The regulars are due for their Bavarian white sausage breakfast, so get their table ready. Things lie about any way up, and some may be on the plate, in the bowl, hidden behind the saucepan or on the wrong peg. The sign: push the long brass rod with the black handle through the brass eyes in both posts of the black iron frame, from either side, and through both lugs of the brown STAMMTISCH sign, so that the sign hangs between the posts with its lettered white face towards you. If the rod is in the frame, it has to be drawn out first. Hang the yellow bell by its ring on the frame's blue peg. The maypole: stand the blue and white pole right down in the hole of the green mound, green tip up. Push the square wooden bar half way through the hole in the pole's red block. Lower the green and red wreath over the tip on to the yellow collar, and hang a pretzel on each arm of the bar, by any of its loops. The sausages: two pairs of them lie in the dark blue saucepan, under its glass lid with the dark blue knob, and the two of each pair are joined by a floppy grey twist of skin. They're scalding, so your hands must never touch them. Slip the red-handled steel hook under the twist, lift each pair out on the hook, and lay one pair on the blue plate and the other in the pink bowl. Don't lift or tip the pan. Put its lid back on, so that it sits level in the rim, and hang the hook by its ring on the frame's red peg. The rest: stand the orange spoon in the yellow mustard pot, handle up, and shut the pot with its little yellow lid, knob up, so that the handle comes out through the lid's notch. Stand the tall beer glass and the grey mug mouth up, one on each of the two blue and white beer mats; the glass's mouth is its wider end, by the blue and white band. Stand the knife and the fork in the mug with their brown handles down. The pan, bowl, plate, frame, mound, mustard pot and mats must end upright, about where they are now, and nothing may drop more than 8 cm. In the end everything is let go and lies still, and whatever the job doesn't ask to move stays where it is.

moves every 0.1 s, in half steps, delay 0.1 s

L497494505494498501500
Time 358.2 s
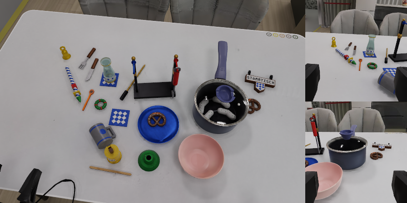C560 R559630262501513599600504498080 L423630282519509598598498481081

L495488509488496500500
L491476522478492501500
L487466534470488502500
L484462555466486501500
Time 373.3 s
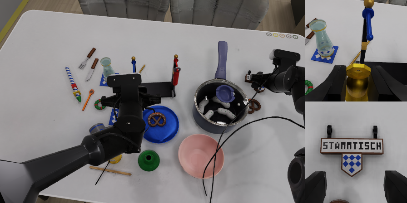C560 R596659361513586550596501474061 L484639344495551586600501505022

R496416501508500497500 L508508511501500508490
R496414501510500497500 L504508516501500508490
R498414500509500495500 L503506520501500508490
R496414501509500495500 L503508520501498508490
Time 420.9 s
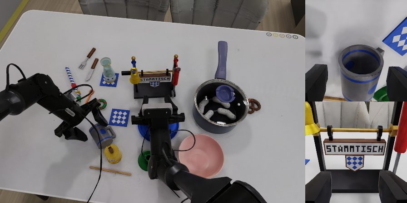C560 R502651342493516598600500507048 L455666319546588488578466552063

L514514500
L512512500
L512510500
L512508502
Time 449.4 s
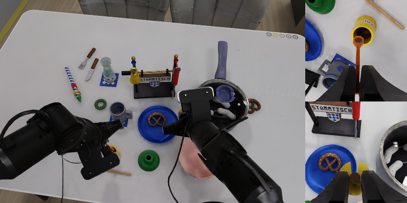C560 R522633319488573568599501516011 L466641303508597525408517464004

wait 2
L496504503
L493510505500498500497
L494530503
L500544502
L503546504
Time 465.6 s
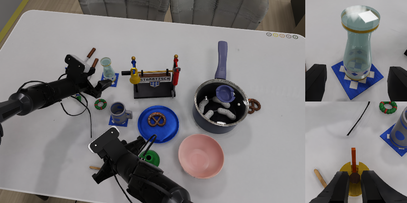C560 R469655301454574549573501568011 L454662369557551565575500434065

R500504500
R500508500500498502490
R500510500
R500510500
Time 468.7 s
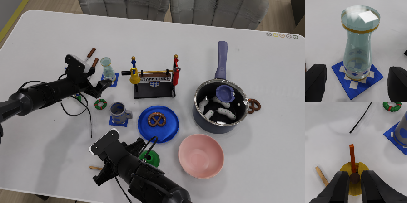C560 R468657300452574548572501569011 L454662369557551565575500434065

R500490502
R500490502
R498490502
R498492502
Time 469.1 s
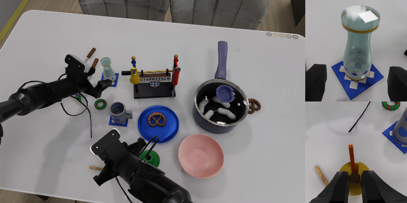C560 R469657300453574548572501569011 L454662369557551565575500434065

R498494502
R498496502
R496496501
R496498501
R498498500
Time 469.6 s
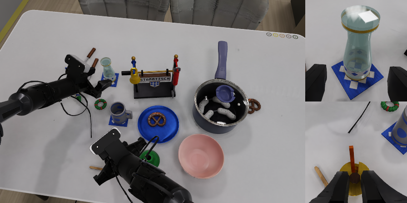C560 R469656300453574548573501569011 L454662369557551565575500434065

R496498501
hold
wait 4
R498500498
R498504498
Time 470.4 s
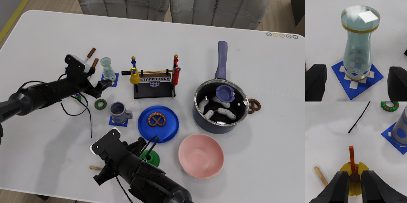C560 R469656301453574548573501569011 L454662369557551565575500434065

R498504498
R497508496
R499508496
R501510496
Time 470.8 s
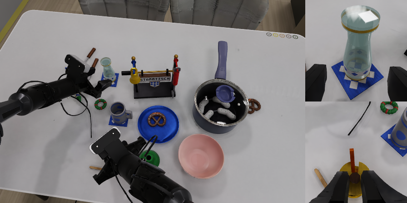C560 R469656301452573549573501569011 L454662369557551565575500434065

R501510496
R501510496
R501510494
R501510496
R501510496
R502508498
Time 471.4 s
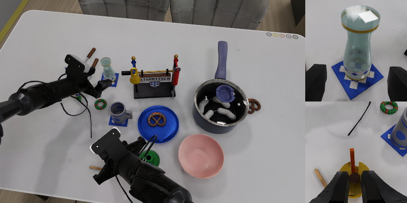C560 R469656301452573549573501569011 L454662369557551565575500434065

R502506498
R500504500
R500504500
hold
R500502498
R499502496
R501502496
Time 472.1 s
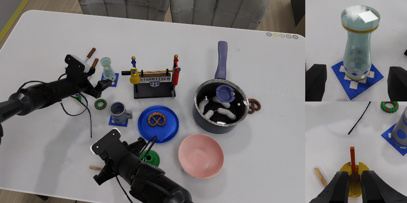C560 R469656301452573549573501569011 L454662369557551565575500434065

R501500496
hold
hold
hold
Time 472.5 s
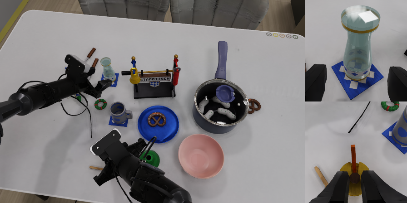C560 R469657300453573549573502568011 L454662369557551565575500434065

hold
R500498498500500500514 L512512514
R500498498500500500508 L524522529500498500500
L534534537
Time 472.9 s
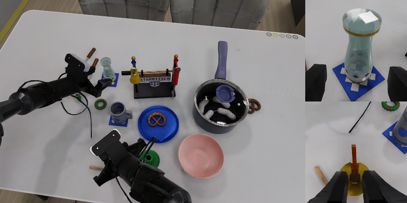C560 R469657300453573549573502569017 L455662371556550566575501434065

L540542537
L530532524
R509488493 L520520515
R516478486 L514512510
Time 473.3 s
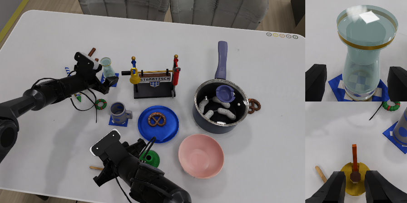C560 R469657300453573549573502569019 L459667376556550566576502435065

R514478486 L511510506
R514480488 L510508502
R514484488 L508508499
R512486488 L508506499
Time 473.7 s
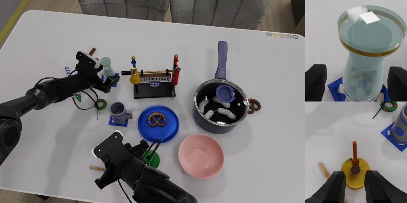C560 R471653298452573549573502569019 L460667378556550566576501435065

R511486490 L508506499
R511488490 L508506499
R511488490 L506506499
R511488490 L502504500
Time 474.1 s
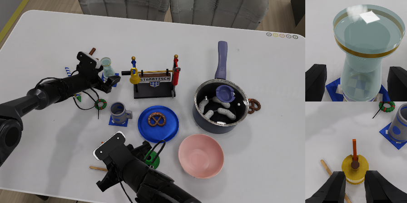C560 R473651296452573549573502569019 L460668378556550566576501435065

R507492493
R506498497
hold
L500500500500500500460
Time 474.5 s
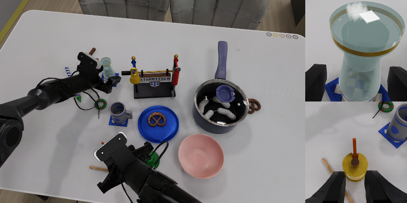C560 R473649295452573549573502569019 L461668378556551566576501435065

L500500500500500500460
L500500500500500500460
L500500500500500500460
L500500500500500500460
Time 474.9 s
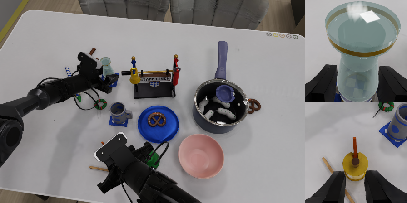C560 R474649295452573549573502569019 L461668378556551566576501435042

L500500500500500500460
hold
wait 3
L498486500
L498474502
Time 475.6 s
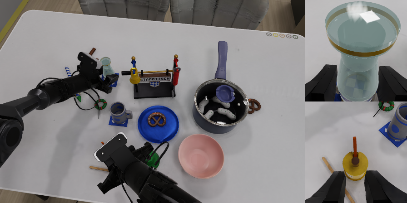C560 R474649295452573548573502569019 L461668378556551566576500435042

L496462503500498500490
L496452503
L493450491
L491456479
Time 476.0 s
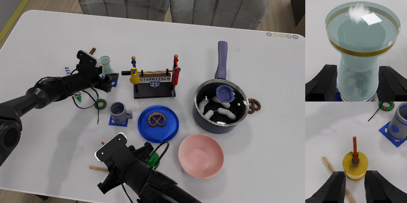C560 R474649295452573548573502569019 L460666377555552565577499436042

L483466452502502500490
L478474432500504498490
L473478423499504496490
L468480420501504494490
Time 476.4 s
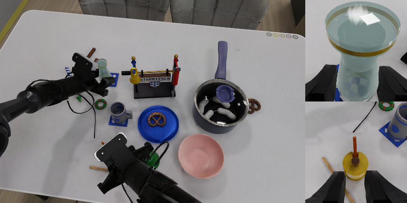C560 R474649295452573548573502569019 L458662369556553564576499435042

L471482423501502494490
L473486423
L476488421501502496490
L478490420501502496490
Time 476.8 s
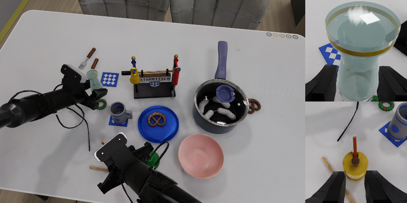C560 R474649295452573548573502569019 L453661356556554563576497435042

L476488421503502493490
L478490418503502493490
L479490424503500493490
L480492422505500495490
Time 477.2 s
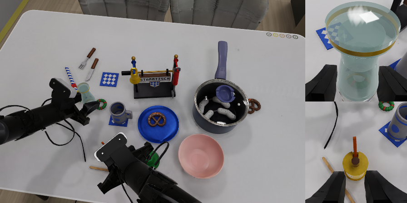C560 R474649295452573548573502569019 L449659342556554563576497435042

L482494418505498495490
L486496431505500495490
L489500437503500495490
L492500443503500495490
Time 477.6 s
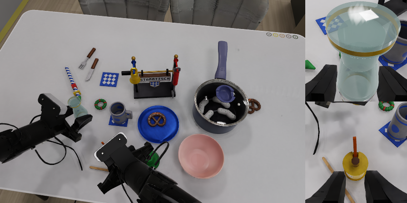C560 R474649295452573548573502569019 L445658330555553565577500436042

L495502452501500494490
L498506458501500494490
L498508462501500494490
L502508469501502494490
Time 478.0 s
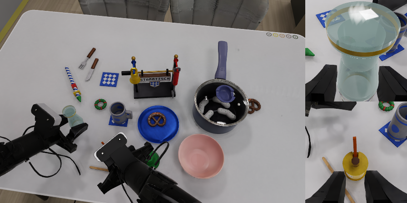C560 R474649295452573548573502569019 L443657323553552566578501437042

L503514481501502494490
L506520489501502492490
L507524491499502492490
L507530491497502492490
